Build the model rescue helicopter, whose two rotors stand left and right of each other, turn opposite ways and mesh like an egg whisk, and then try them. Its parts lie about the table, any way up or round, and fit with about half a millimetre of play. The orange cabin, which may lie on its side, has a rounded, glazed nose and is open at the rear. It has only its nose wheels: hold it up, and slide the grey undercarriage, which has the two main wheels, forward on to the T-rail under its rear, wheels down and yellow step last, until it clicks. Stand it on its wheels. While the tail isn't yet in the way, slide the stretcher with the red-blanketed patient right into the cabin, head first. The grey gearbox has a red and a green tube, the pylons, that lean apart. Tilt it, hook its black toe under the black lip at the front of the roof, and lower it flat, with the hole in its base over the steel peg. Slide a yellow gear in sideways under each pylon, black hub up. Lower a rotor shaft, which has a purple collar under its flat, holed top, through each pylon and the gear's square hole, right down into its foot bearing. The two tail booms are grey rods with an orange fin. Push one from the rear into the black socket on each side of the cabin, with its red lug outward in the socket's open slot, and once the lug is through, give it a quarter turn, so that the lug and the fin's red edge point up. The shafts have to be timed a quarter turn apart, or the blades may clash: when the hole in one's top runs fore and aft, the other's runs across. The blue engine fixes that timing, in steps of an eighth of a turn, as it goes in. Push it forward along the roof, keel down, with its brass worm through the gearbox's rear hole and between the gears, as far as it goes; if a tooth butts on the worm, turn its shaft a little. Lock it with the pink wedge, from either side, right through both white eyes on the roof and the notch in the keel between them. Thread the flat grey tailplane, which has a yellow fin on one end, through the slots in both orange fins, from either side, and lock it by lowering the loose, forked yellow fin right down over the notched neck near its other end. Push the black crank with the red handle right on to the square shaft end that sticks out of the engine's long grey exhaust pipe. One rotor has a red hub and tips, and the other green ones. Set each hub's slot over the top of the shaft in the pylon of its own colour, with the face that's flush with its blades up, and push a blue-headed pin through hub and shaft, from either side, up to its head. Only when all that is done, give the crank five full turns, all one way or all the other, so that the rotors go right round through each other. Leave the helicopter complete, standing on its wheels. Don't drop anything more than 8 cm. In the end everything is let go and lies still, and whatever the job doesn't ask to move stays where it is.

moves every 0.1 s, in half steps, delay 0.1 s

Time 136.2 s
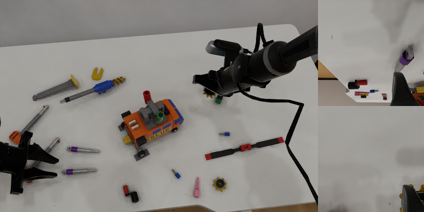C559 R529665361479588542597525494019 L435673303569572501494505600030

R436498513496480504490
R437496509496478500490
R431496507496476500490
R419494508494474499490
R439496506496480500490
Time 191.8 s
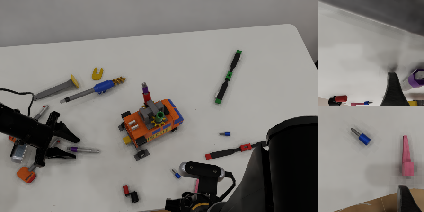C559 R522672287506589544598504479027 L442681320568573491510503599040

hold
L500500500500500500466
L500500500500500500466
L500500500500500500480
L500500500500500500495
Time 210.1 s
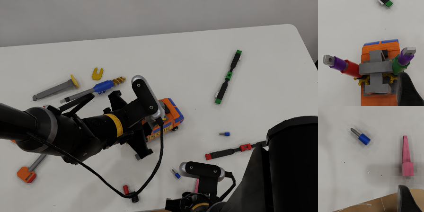C559 R522672287506589544598504479027 L500637324550568554550528418022

L502488502
L502490502
L502492502
L502496502
hold
hold
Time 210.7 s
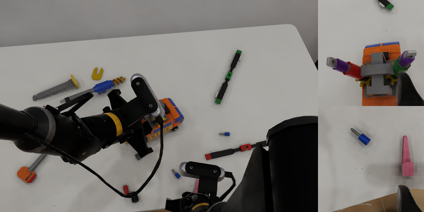C559 R522672287506589544598504479027 L500636324550567554551528419022

hold
L478510518499494506500
L454520535499486512500
L458518534499488512500
L446526537494486515500
L438536538490484517500
L427542541490480519500
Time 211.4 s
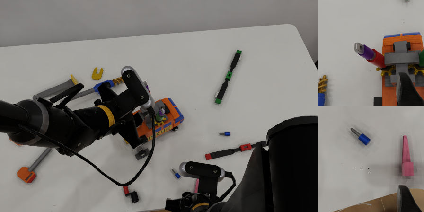C559 R522672287506589544598504479027 L492637331542570558555532423022

L447534527490486515500
L443534524490486515500
L437536524488484515500
L425542528486482517500
L444534518489486513500
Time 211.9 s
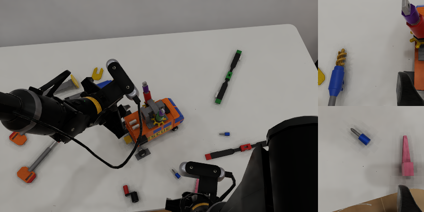C559 R522672287506589544598504479027 L477643339527576559561534428022

L442534516487486513500
L434538515485486512500
L422542518482484514500
L441534510487486511500
L441534506485488510500
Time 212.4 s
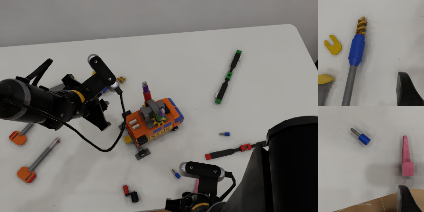C559 R522672287506589544598504479027 L464648343516581556565534432022

L435536505483486510500
L421542506479484510500
L441534502483488506500
L442534496481488506504
L436536495481488506500
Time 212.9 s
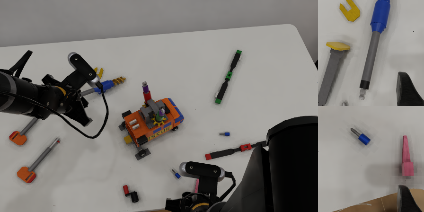C559 R522672287506589544598504479027 L453652345508585551570532436023

L422540494477486506500
L442534494481488504500
L441534490481486506500
L465526490485492505500
L481520490490496503500
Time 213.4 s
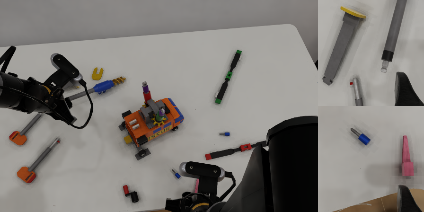C559 R522672287506589544598504479027 L440657346501590544574529440025

L493516491492498501500
L499514492494500501500
L499512492494500501500
L499512492494500501500
L499510494
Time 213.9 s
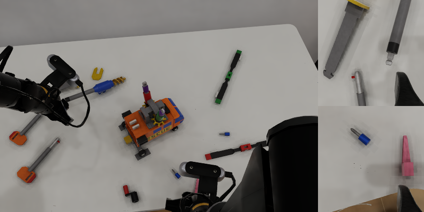C559 R522672287506589544598504479027 L439658345500591542575528440025

L498506496
hold
hold
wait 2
L476508498496496502500
L452516497490490503500
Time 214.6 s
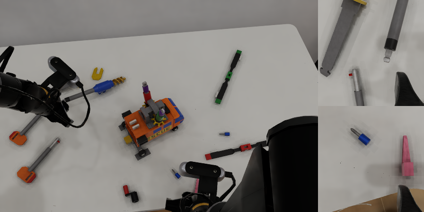C559 R522672287506589544598504479027 L438660344499592540575527440025

L431522491484486502500
L419526484482484500500
L431522483484486498500
L440520482485488492500
L447518484485488488500
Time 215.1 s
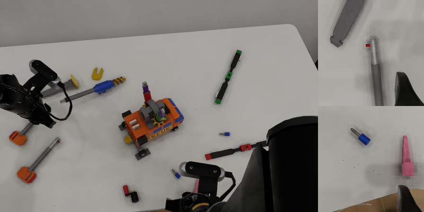C559 R522672287506589544598504479027 L423664342496596529581521444025

L455516485487492487500
L461514486489490489500
L477510490493494493500
L481506494495496491500
L484506496497496488500
